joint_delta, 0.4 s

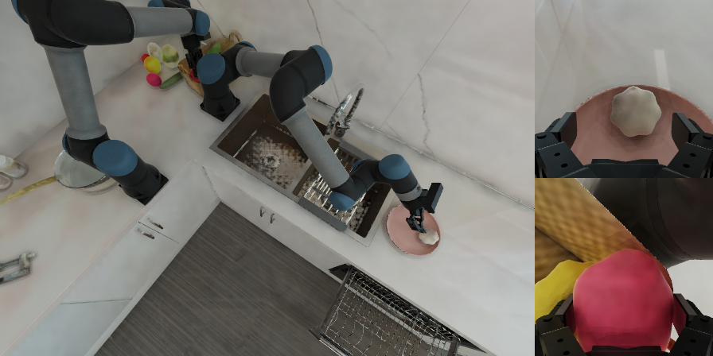R joints -82 -61 90 -94 -110 73, -122 279 115, 40 -35 -85, 39 -77 50, 70. L joints -193 -27 56 -168 -80 -9, 985 202 101, 76 0 -65, 0 -100 0, 76. Camera 648 -296 947, -23 34 -91, 83 56 0

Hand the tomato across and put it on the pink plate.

R500497498501504498460 L499499500500500500501
